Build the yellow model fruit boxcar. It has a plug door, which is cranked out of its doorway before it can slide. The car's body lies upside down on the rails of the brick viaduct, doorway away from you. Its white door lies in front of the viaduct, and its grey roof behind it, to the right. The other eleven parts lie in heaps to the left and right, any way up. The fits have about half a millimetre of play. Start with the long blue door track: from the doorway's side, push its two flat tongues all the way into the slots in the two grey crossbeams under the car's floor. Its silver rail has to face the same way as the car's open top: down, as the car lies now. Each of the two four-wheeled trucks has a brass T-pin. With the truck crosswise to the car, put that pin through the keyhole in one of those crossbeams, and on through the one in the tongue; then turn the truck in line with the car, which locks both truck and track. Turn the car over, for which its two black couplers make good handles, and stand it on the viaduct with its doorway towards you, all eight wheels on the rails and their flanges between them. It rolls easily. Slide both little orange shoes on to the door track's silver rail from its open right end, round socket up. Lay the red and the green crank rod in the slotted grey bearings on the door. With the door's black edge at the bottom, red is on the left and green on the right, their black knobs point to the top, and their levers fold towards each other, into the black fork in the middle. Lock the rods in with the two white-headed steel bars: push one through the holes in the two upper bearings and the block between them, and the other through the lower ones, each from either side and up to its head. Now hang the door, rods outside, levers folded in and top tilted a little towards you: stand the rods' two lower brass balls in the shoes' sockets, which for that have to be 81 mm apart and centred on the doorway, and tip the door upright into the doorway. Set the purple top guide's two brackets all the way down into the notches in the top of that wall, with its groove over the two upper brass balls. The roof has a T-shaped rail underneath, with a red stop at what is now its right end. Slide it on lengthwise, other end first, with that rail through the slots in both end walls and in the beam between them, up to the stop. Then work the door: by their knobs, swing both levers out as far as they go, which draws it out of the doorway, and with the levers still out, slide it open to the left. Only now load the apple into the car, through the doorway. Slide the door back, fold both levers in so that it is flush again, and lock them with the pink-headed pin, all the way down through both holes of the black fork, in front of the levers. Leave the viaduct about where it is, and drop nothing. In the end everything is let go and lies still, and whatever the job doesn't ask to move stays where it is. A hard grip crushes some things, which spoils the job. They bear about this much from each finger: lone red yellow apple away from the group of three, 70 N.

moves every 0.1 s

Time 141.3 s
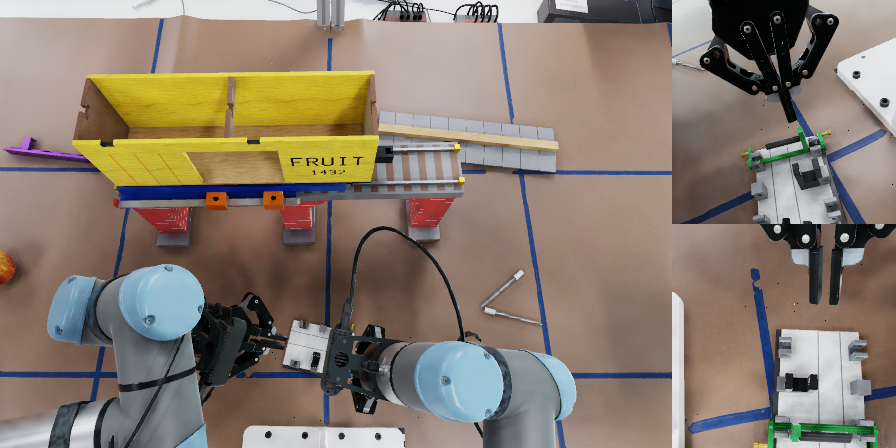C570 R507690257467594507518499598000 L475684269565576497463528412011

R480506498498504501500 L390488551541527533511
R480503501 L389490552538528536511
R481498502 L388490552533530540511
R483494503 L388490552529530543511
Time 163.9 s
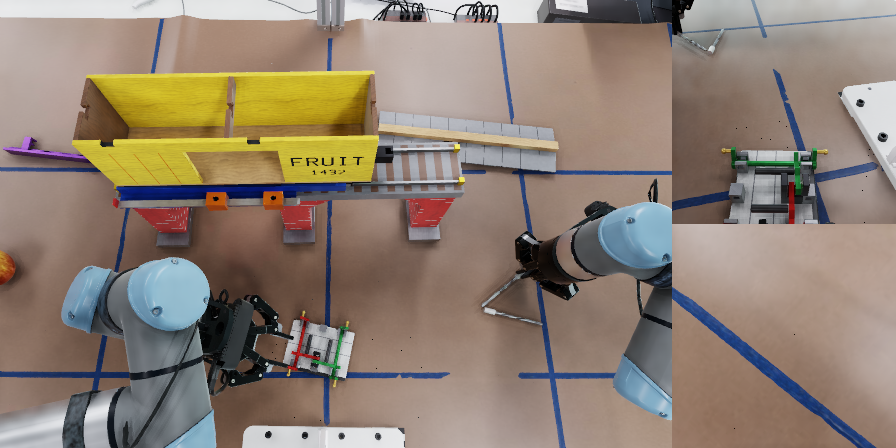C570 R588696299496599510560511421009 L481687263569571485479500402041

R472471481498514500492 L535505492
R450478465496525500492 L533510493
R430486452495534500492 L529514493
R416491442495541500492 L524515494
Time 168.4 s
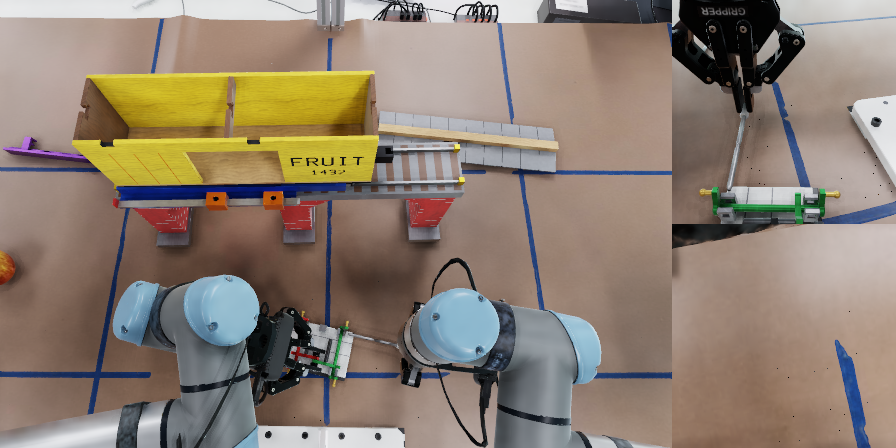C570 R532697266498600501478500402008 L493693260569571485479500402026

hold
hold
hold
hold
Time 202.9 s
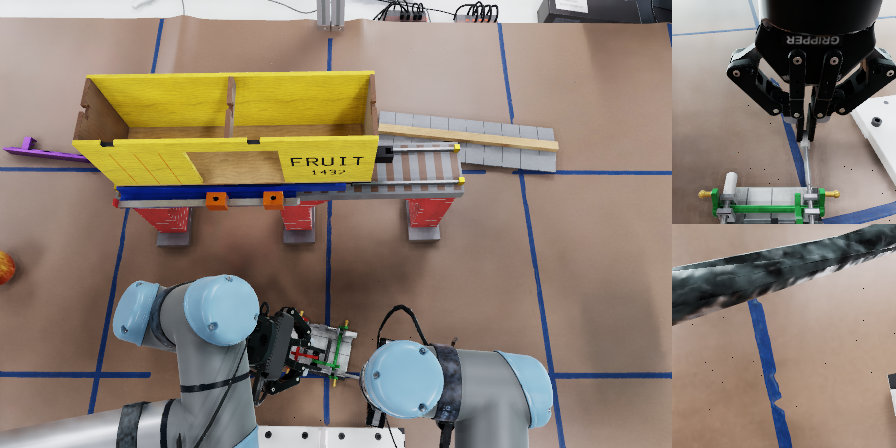C570 R519697251500600500479500402008 L493693261569571485479500402026

R496500501499500500514
R498500501499500500509
R499500500499500500509
R501500500500500500509
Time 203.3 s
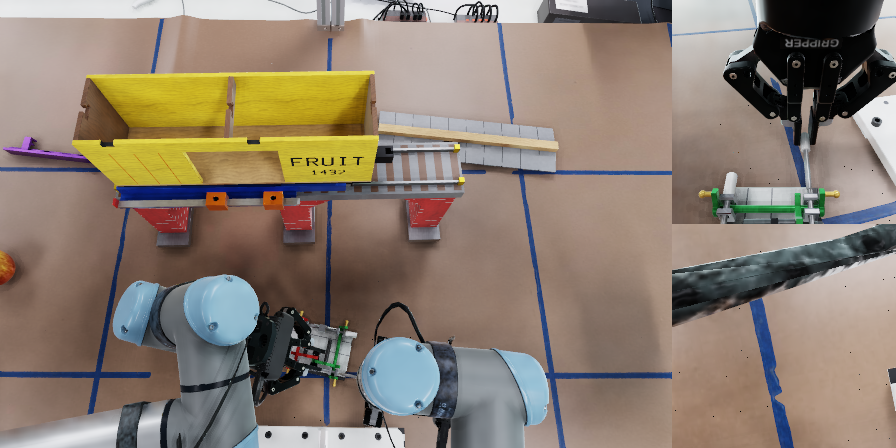C570 R518697252500600499479500402012 L493693261569571485479500402026

R505501499500500500505
R508502498
R511503497
R513502497
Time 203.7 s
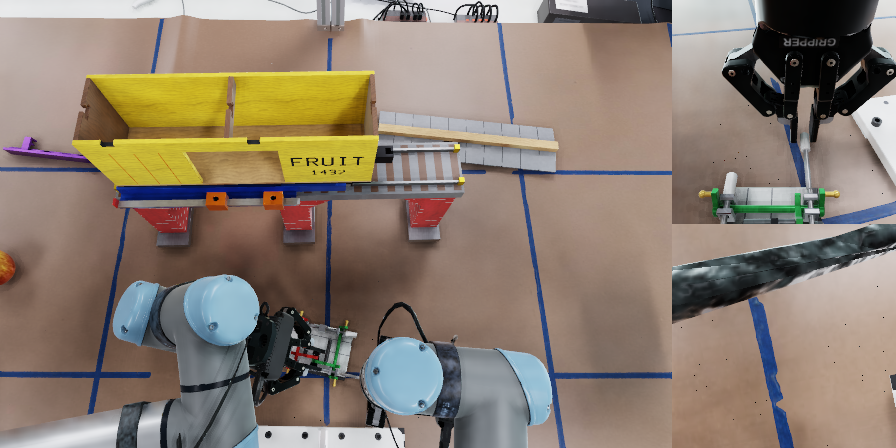C570 R520698252501600499479499402017 L493693261569571485479500402026

R510502497
R508501497
R505501498500500500485
R503500498500500500485
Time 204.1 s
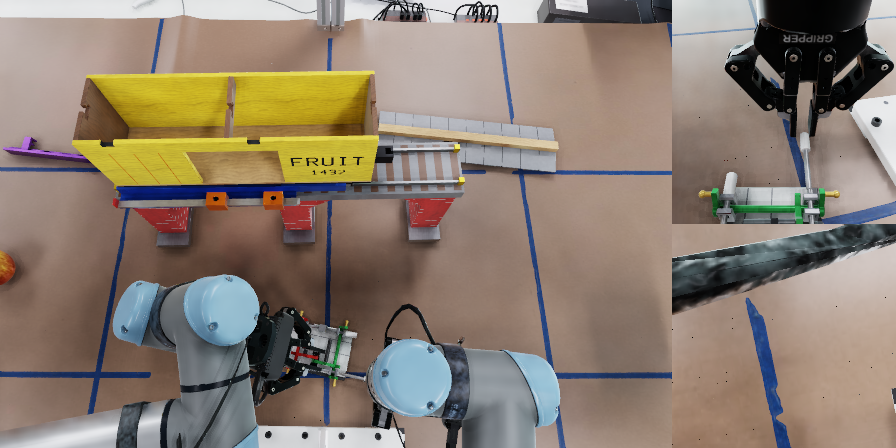C570 R522698251501600499479499402017 L493693260569571485479500402026

R501500499500500500485
hold
R496500500500500500494
R493500500
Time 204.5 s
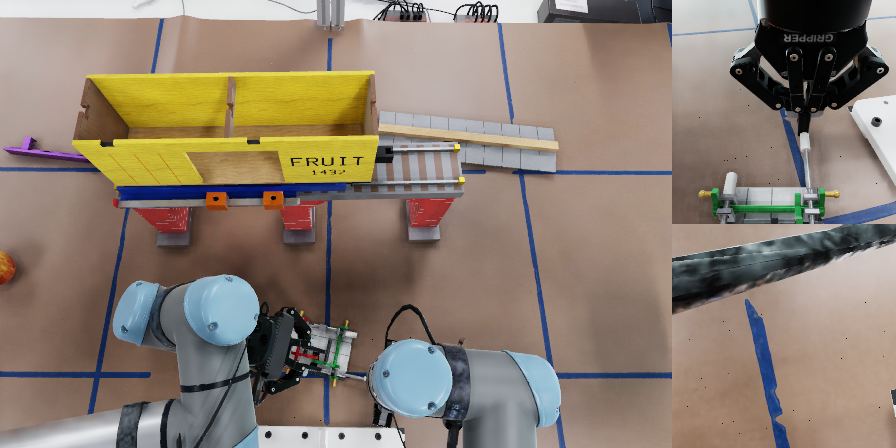C570 R522698251501600499479499402002 L493693260569571485479500402026

R489500502
R486500502
R485500503
R484500504
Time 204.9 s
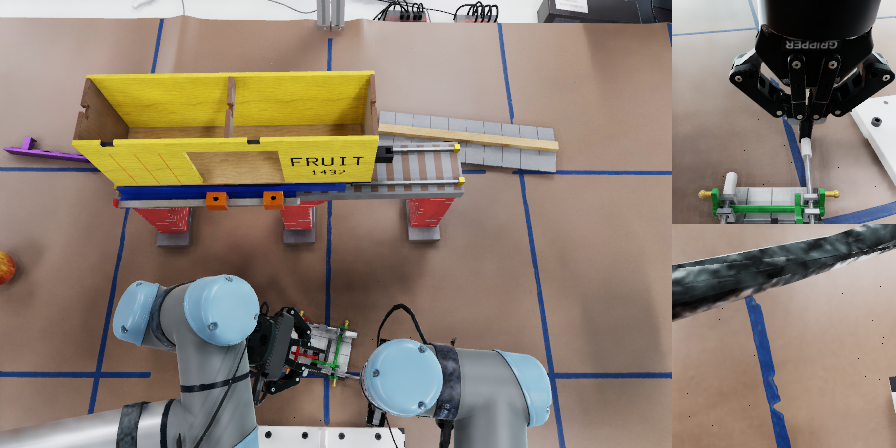C570 R519698251501600499479499402002 L493693260569571485479500402026

R483500504
R483500505
R483500505
R483500505
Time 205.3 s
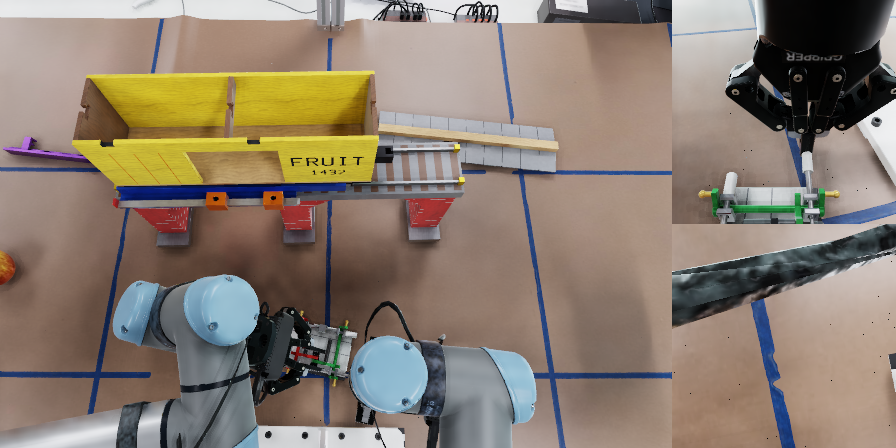C570 R515698252501600499479499402002 L493693260569571485479500402026

R484500504
R485500504
R487500503
R490500503
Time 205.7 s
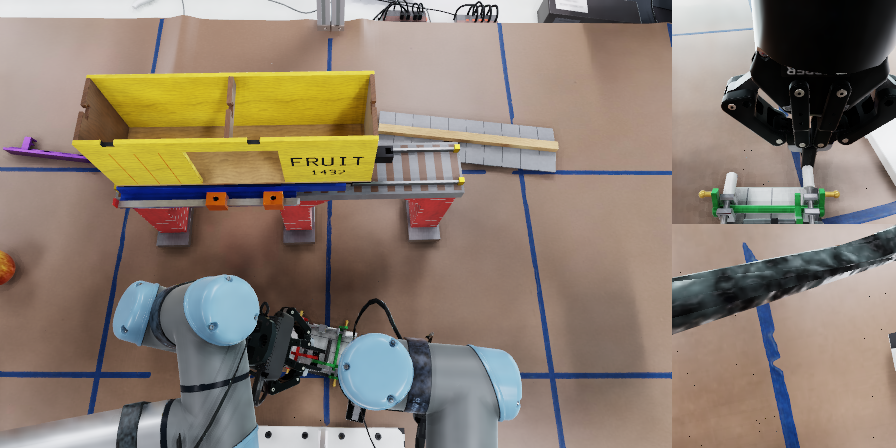C570 R512698253501600499479499402002 L493693260569571485479500402026

R492500503
R494500503
R496500502
R497500502
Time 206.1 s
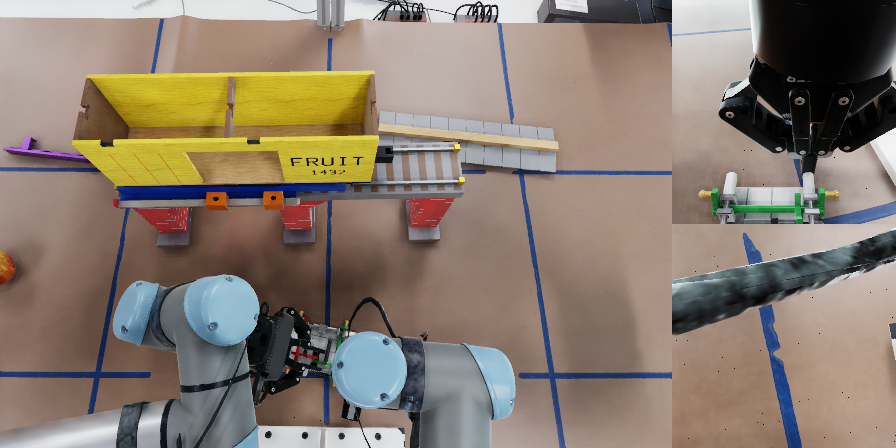C570 R510698253501600499479499402002 L493693260569571485479500402026

R498500501
R498500501
R498500501
hold
R499499501
R499499501
R501497501
R504495500
R512483498 L500499501
R520473497 L500498501
R523469496 L500491501
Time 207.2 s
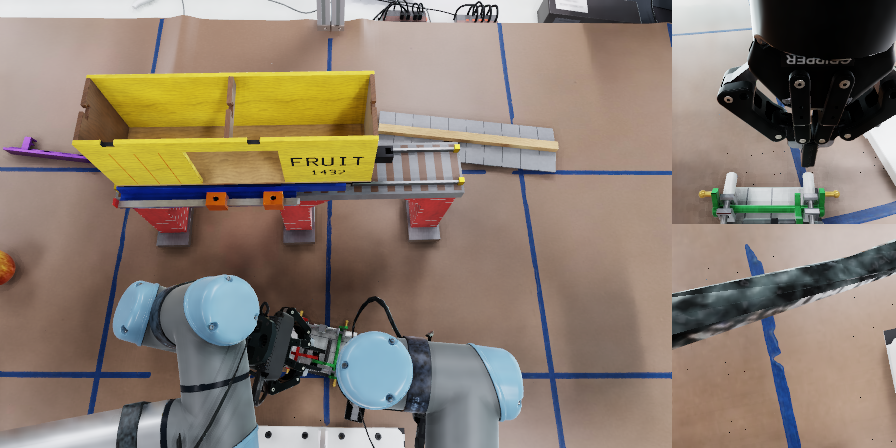C570 R512695253501600499479499402002 L493693260569571485479500402026

R523468496 L500484501
R517476497 L497475506508502496490
R511484498 L494468511517504491490
R506491499 L487457524535507483490
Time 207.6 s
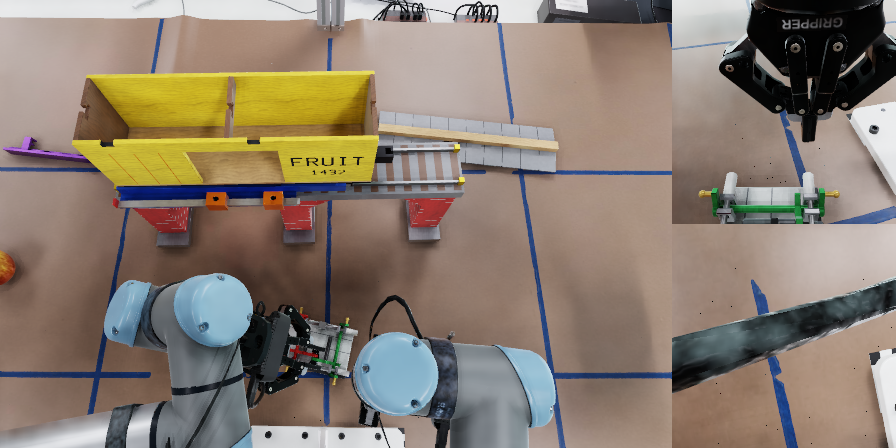C570 R516689252501600499479499402002 L493687262571569488477507403026

R504496500 L481449533551509477490
R502498500 L477433542564508474490
L474419549572505473490
L472408554574499476490
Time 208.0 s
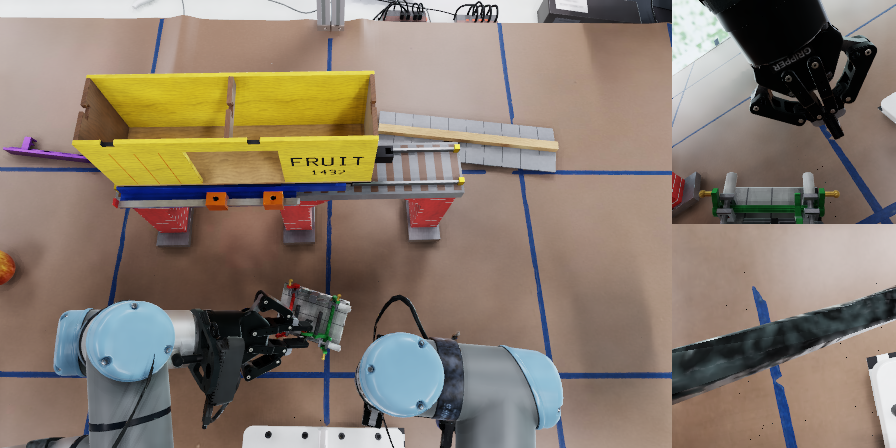C570 R517688252501600499479499402002 L488673271584552513477556420026

R499502501 L471401556573493479490
R499502501 L471403555567488484490
R499502501 L471408554561483488490
R499501500 L470418551553480492490
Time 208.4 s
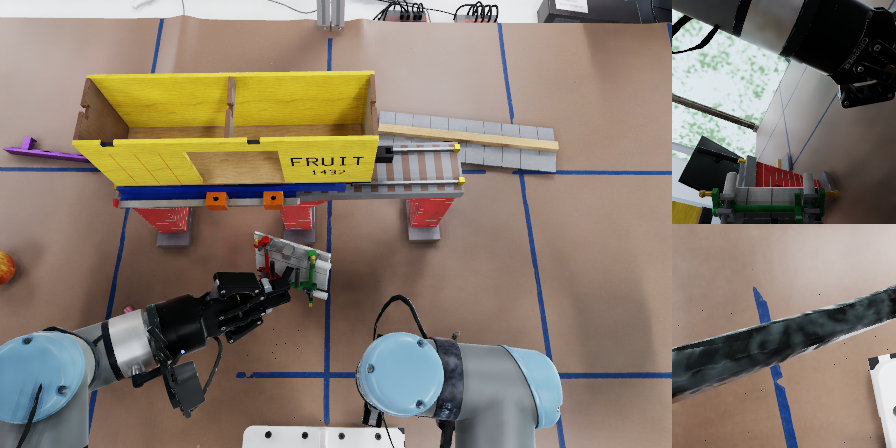C570 R517688252501600499479499402002 L482651285588522542494593464026

L470428549547478495490
L469439546540476497490
L469447543536475499490
L472459539528478500490
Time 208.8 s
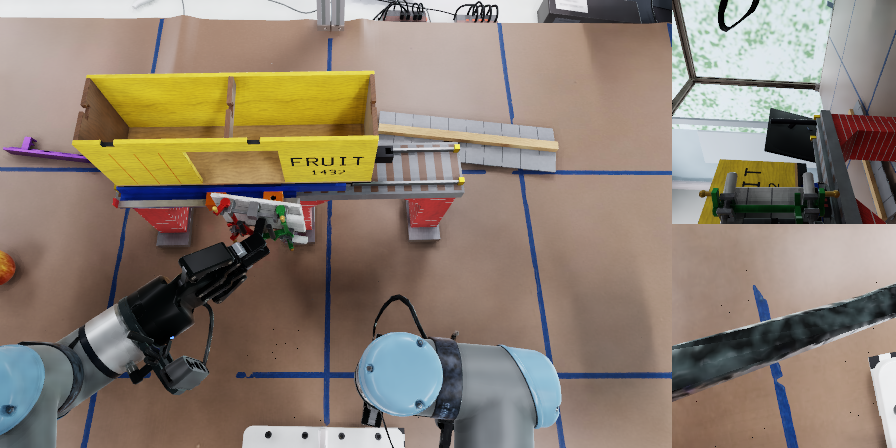C570 R517688252501600499479499402002 L475635296579500562501600499026

L475469535522481501490
L482481531514486501490
L488490528509491501490
L492497526505495501490
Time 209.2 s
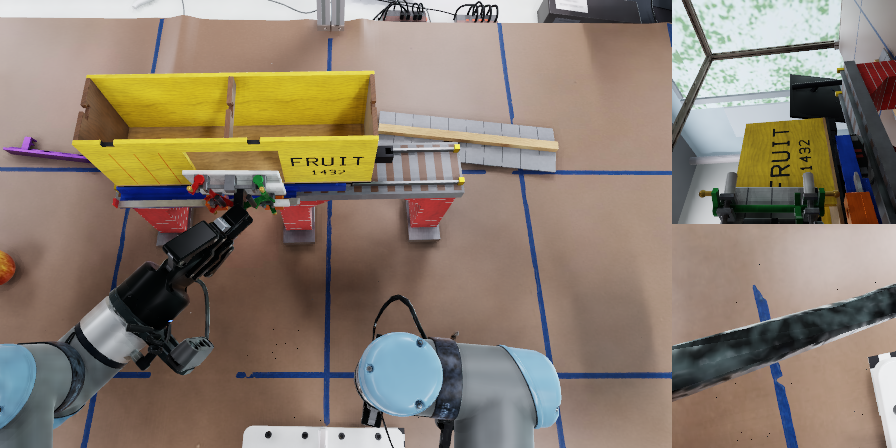C570 R517688252501600499479499402002 L471629304570491571500599513026

L496501523502497500490
L497503519
L499503514
L499503510
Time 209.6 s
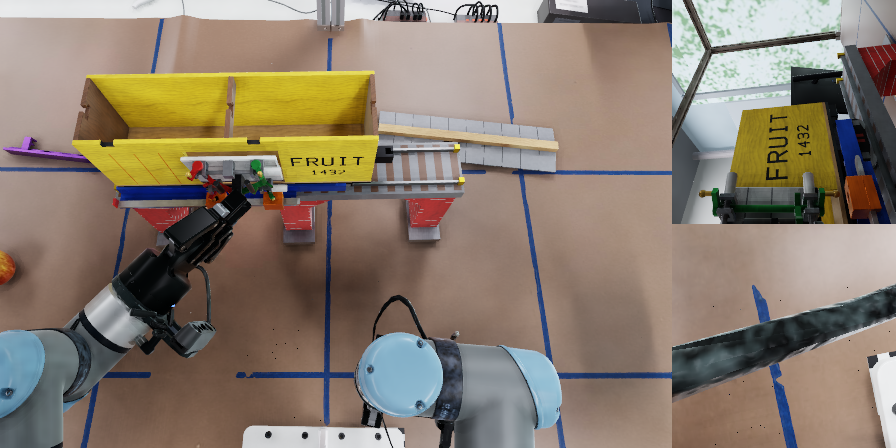C570 R517688252501600499479499402002 L470630308569490572499599514026

L499502506
L500501504
L500501502
hold
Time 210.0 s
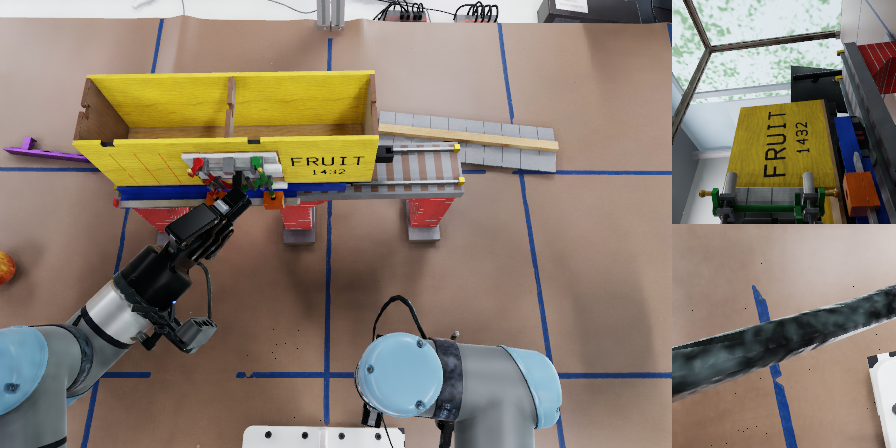C570 R517688252501600499479499402002 L470630309569490572499599514026

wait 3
L500501500
L500502500
L500504500
L500505500
L500506500
L500506500
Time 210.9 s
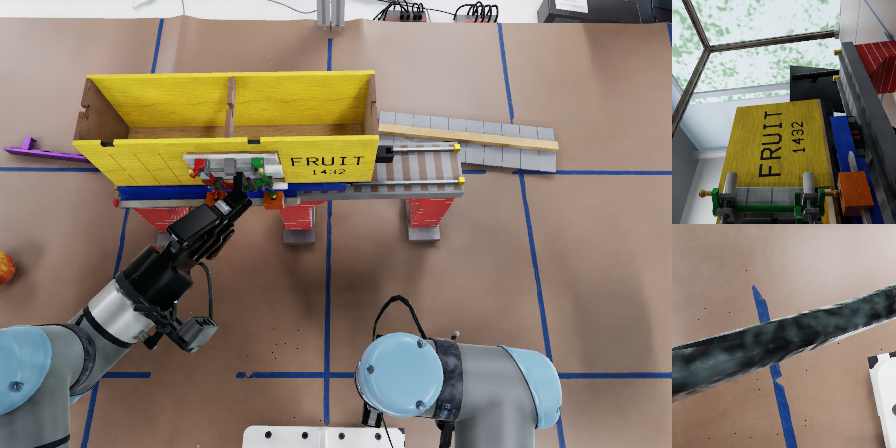C570 R517688252501600499479499402002 L470631310569490572499599514026

L500505499
L500504499
L500503499
L499503499
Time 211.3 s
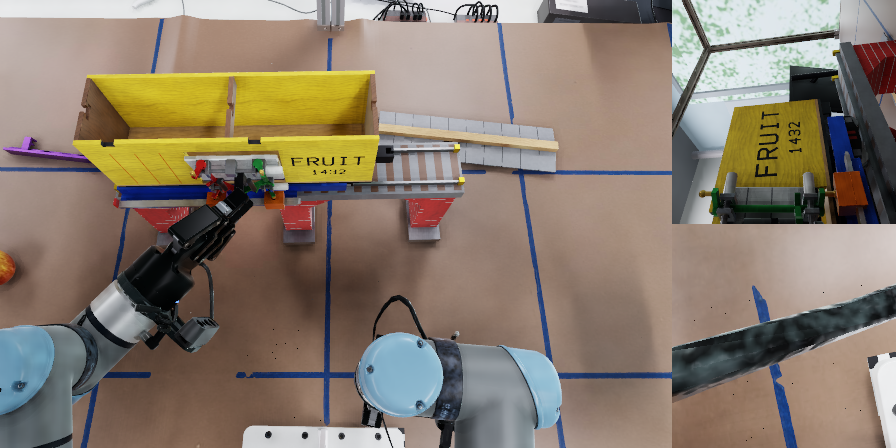C570 R517688252501600499479499402002 L470632310569490572500599514026

L499502499
hold
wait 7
L501500501499500500490
L501500501498500500490
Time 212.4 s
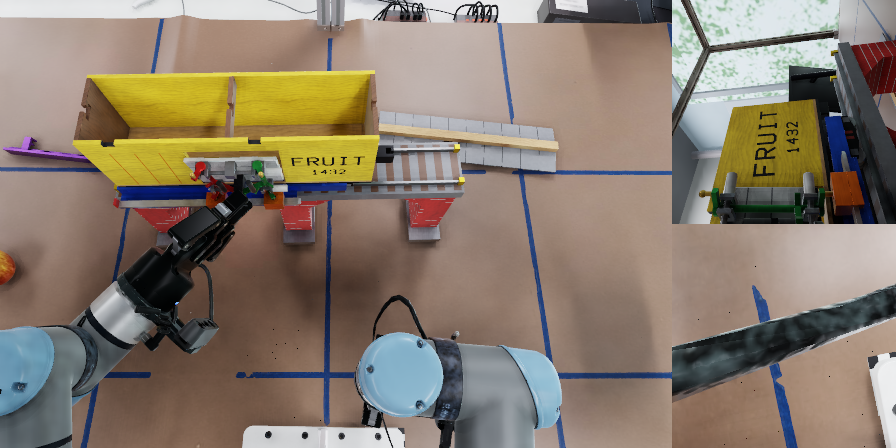C570 R517688252501600499479499402002 L470633309569490572499599514026

L501500501497500500490
L500499502496500500490
L500499502495500500490
L500499502495500500490
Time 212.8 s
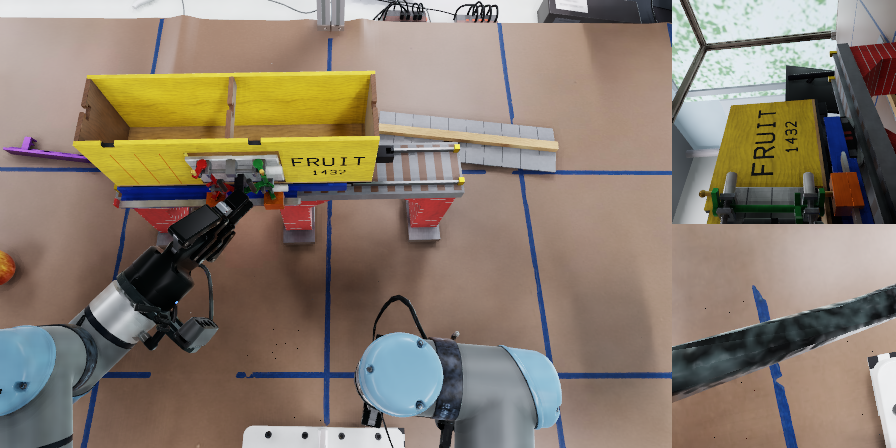C570 R517688252501600499479499402002 L470633310569492572499599511026

L500499502495500500490
L500499502495500500490
L500499502495500500490
L500499502495500500490
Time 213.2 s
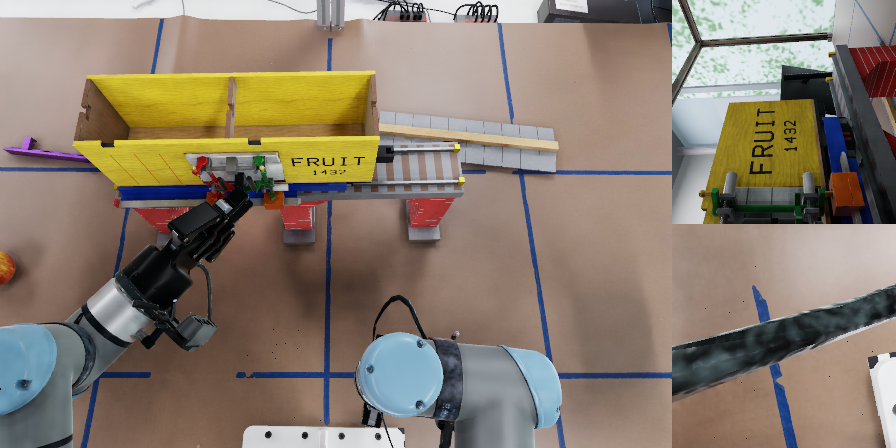C570 R517688252501600499479499402002 L470633310569496573499600507026

L500499501495500500490
L500499501496500500490
L500499501497500500490
hold
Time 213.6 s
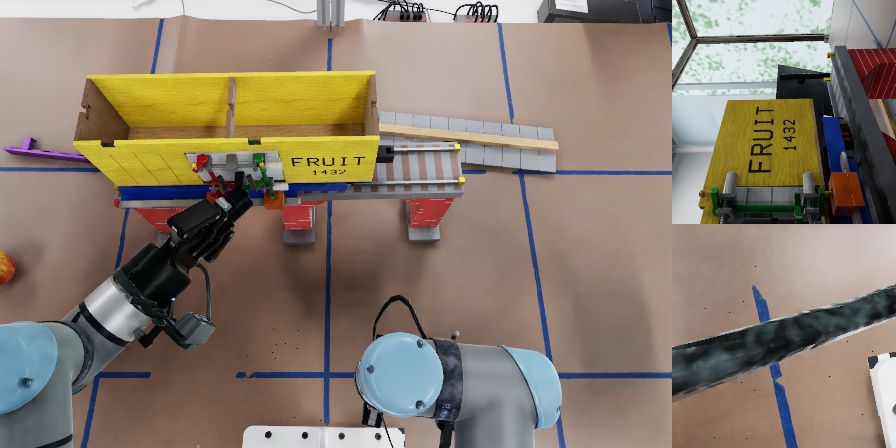C570 R517688252501600499479499402002 L470633310569498573499600503026

hold
hold
hold
hold
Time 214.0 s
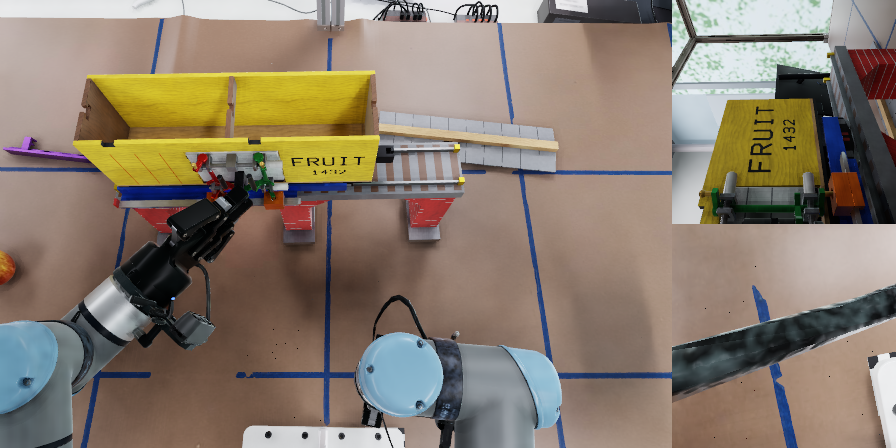C570 R517688252501600499479499402002 L470633311569499573499600503026

L500500500500501500514
L500500500500501500508
L500499500500501500508
L500500500500500500508
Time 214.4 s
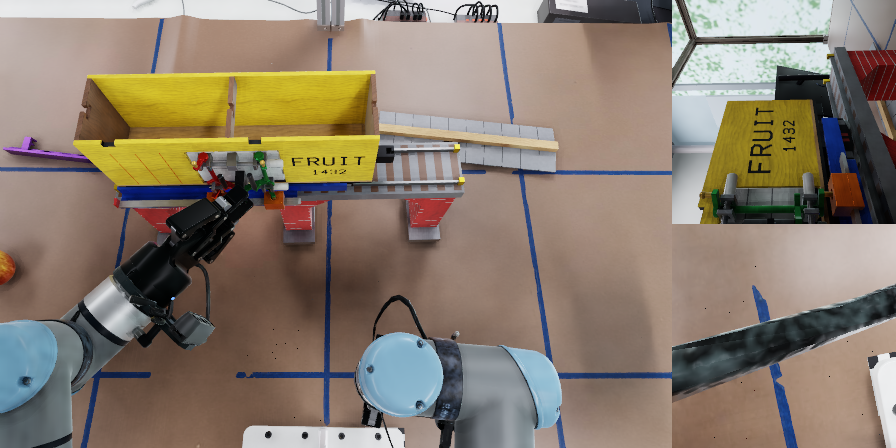C570 R517688252501600499479499402002 L470633310569499572499600502032

L498499498
L496499496
L489500489
L484501481501501501500
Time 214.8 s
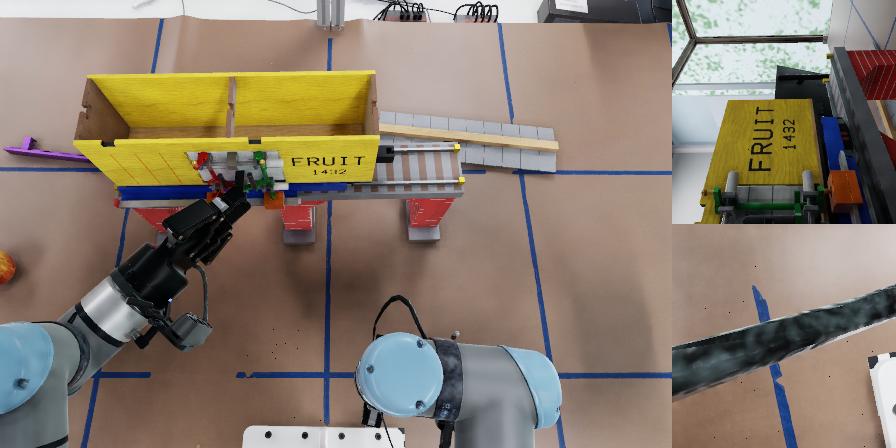C570 R517688252501600499479499402002 L469633310569499572499600502034

L484508474510506509500
L485514470518511517500
L492524466535520529500
L497532464548528538500
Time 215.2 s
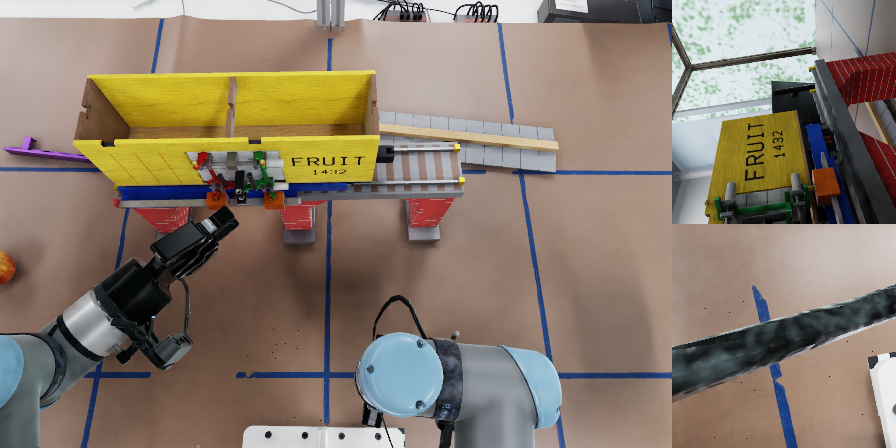C570 R517688252501600499479499402002 L466635304573498568491599512034

L496534460561534540500
L492535455569538539500
L484526445575542531487
L476517436578546523487
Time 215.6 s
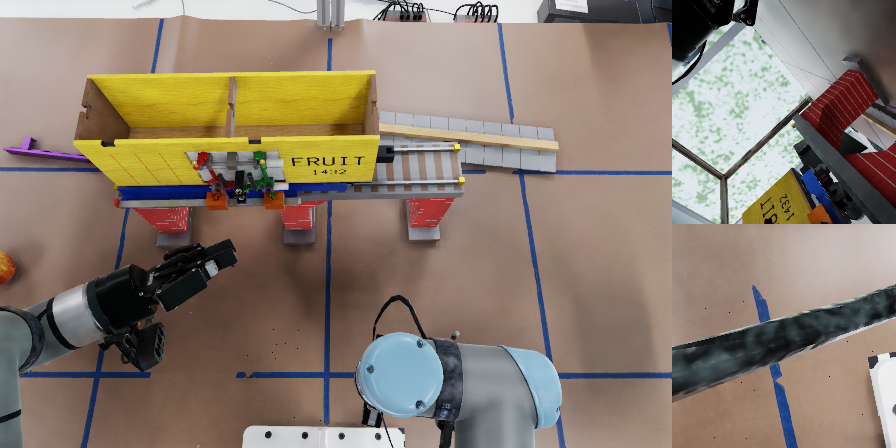C570 R517688252501600499479499402002 L465643292593497537474567570034

L465501423578550510487
L456488413577554501490
L443480407573559493500
L432476404570563488500
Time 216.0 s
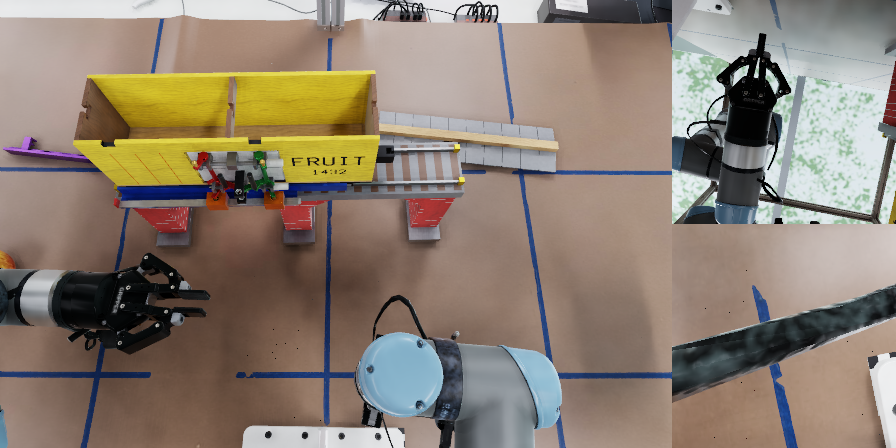C570 R517688252501600499479499402002 L456640272599492489512510599021

L419489416569564489500
L409504429570564491500
L404529462573559495500
L403550492576555497500
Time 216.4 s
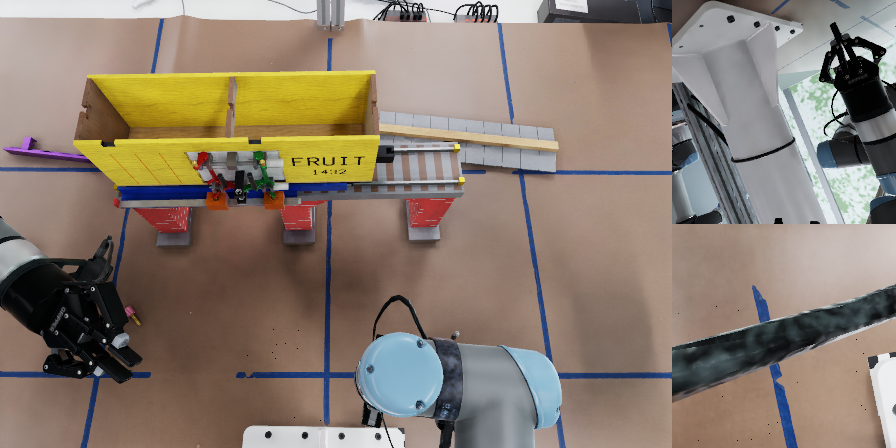C570 R517688252501600499479499402002 L436639254578506438558455568021

L410564527575547498500
L417571553573542497500
L425571575568537496500
L431568588564534496500
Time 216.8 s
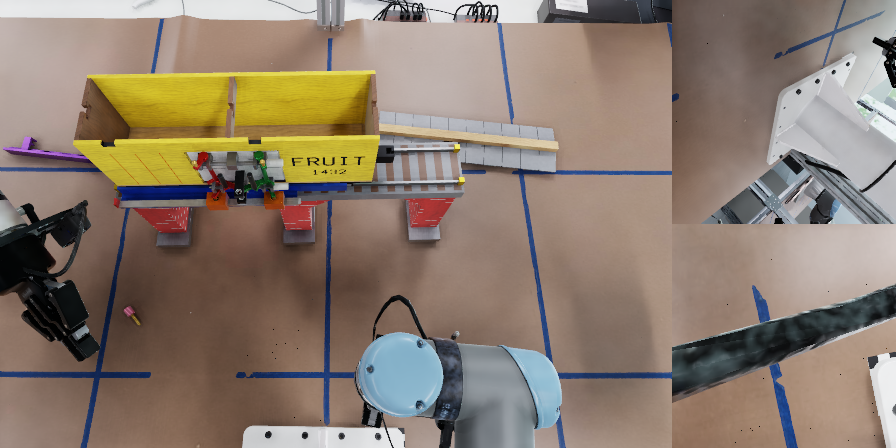C570 R517688252501600499479499402002 L417653260555542428571431514021

L435561597559533495500
L437556602556532495500
L438549605552533496500
L439543607549533497500
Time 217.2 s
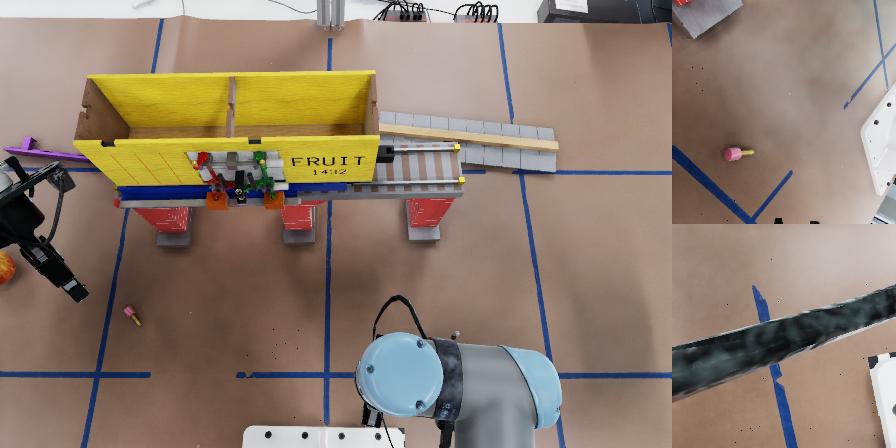C570 R517688252501600499479499402002 L400670286538575446562436455021

L438536609546535499500
L437531610544536501500
L435524610542537503500
L433519610540538505500
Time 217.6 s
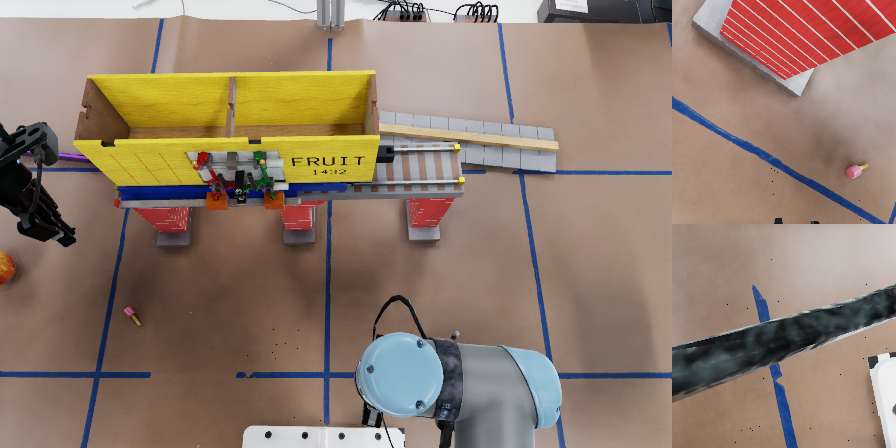C570 R517688252501600499479499402002 L384678312526591469543460419021

L431513609537538507500
L429508608536539509500
L429501605533539512500
L428496602531538514500
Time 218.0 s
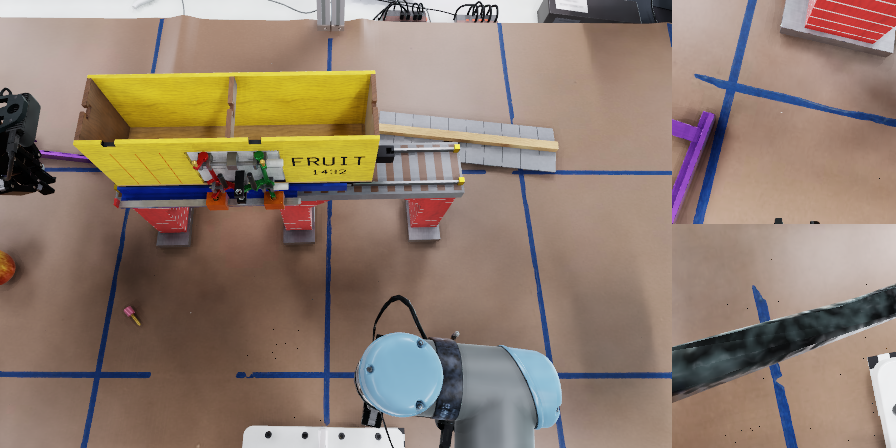C570 R517688252501600499479499402002 L367681338513599492515490402021

L439493586525532513500
L449492570520527512500
L466493547513518509500
L479495529508511506500
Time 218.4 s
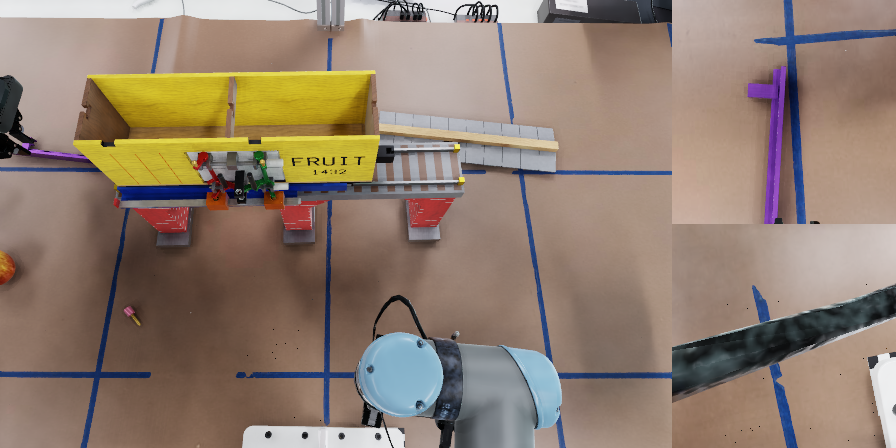C570 R517688252501600499479499402002 L354679356503600508492509401021

L489497516504506503500
L495498508502503501500
L499499504
L500500502
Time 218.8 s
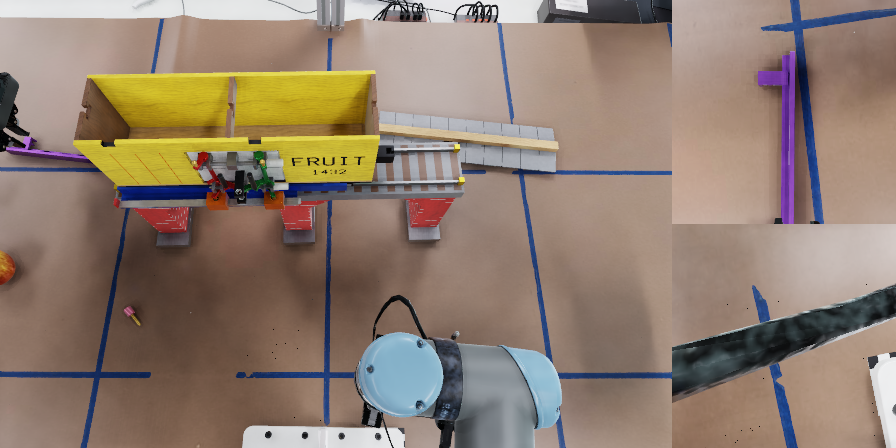C570 R517688252501600499479499402002 L352679358502599511488511401021

hold
hold
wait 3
L504503499
L507507500
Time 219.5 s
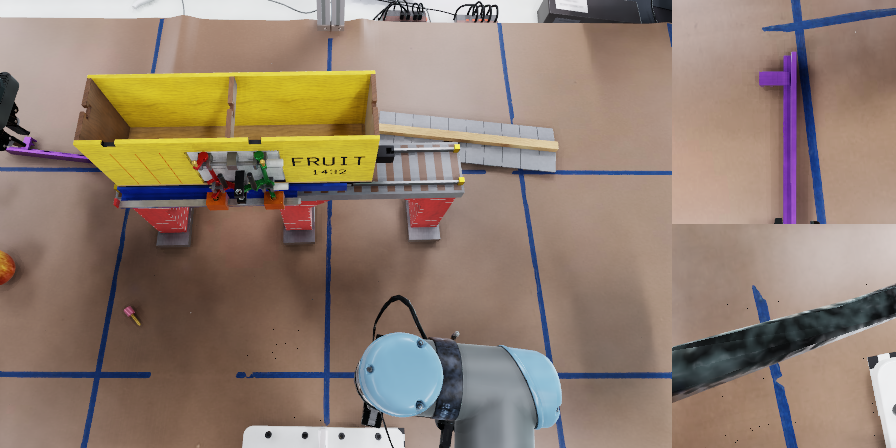C570 R517688252501600499479499402002 L353679359502599511488511401021

L515516500
L522524500
L524532500
L523537501
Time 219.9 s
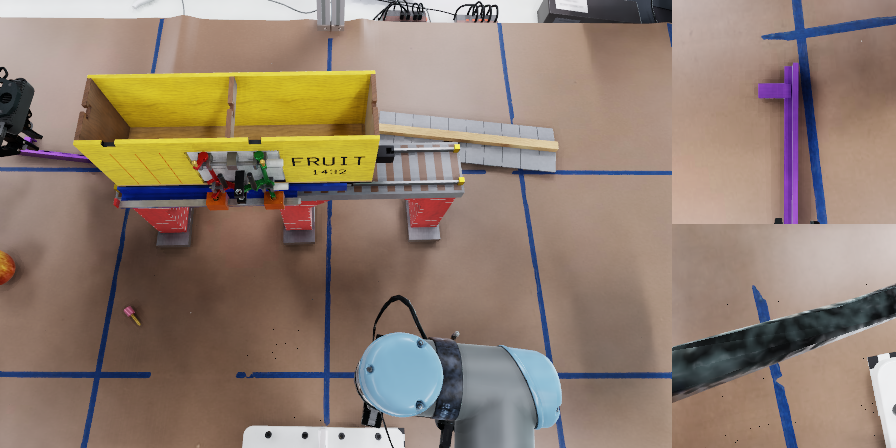C570 R517688252501600499479499402002 L357683359502599511488511401021

L518538501
L512538502
L507533502
L504529502
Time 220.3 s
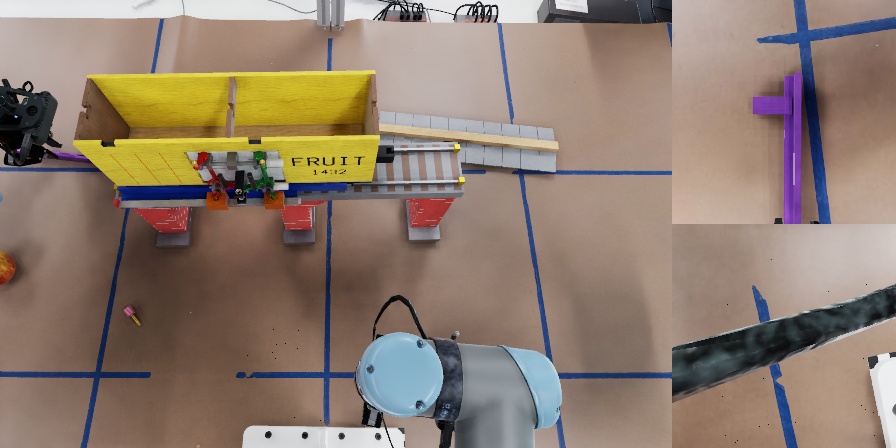C570 R517688252501600499479499402002 L360692360502599511488511401021

L502522501
L502516501
L501511500
L501507500
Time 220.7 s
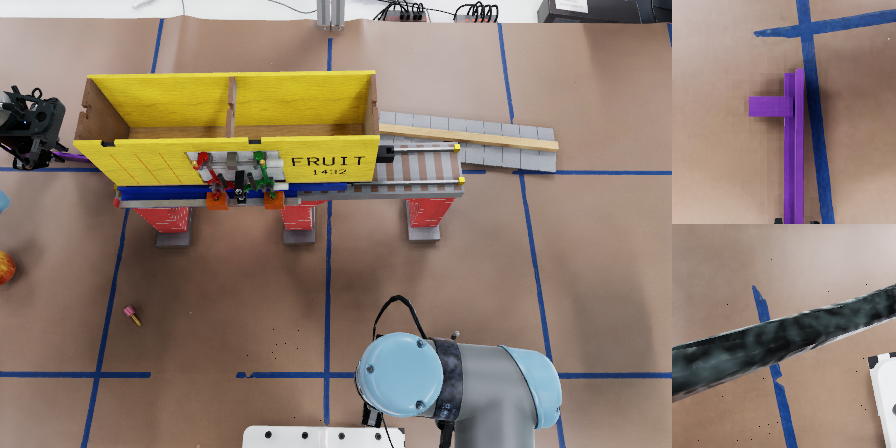C570 R517688252501600499479499402002 L360696360502599511488511401021

L501504499
L501503499
L501502499
hold
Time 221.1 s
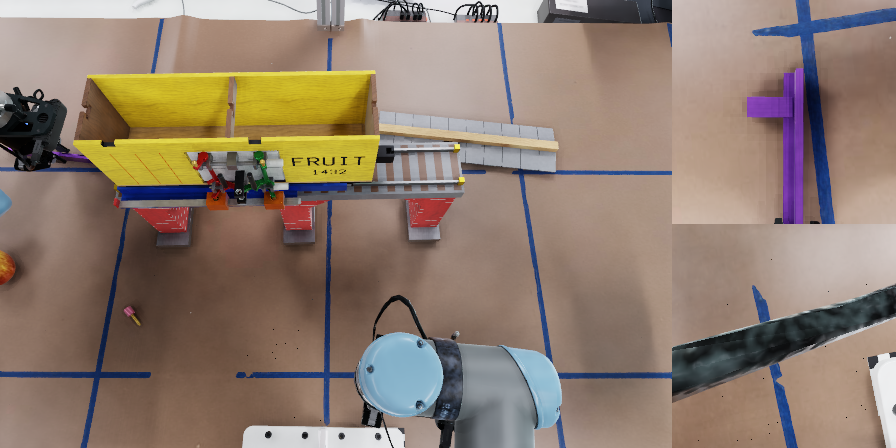C570 R517688252501600499479499402002 L360697360502599511488511401021

hold
hold
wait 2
L499499500500500500480
L499499500500500500480
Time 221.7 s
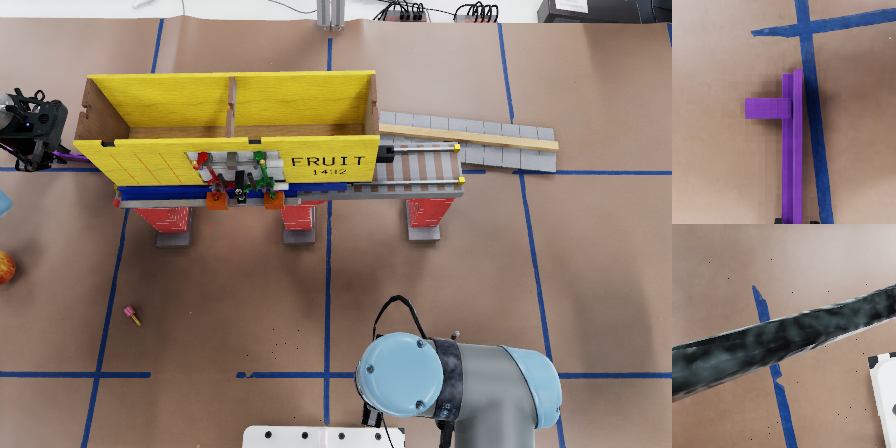C570 R517688252501600499479499402002 L361697360502599511488511401021

L499499500500500500480
hold
L500499500500500500494
L500499500500500500495
R495492504502497503498 L500495500500500500495
R491484509505495506498 L499491500
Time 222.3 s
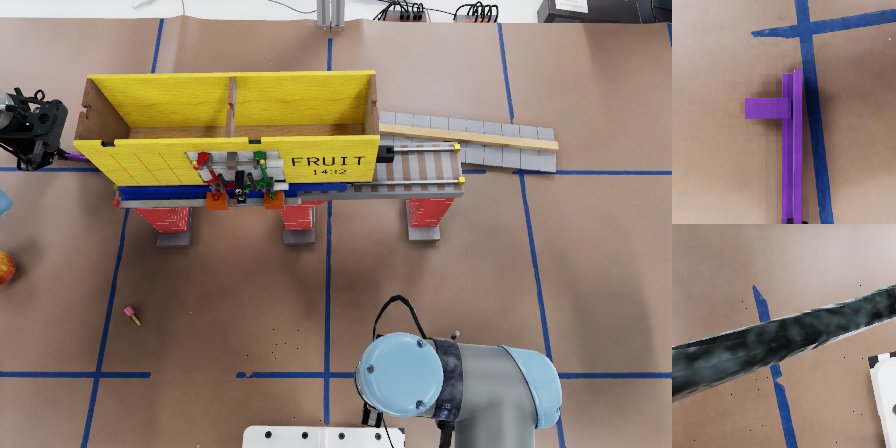C570 R517688252500600500480500402002 L361697360502599511488511401005

R480463519511488514498 L500480501
R472445528516483520498 L501471501
R463427536521478526498 L510455502502499502495
R457414541524474530498 L519442504504498503495
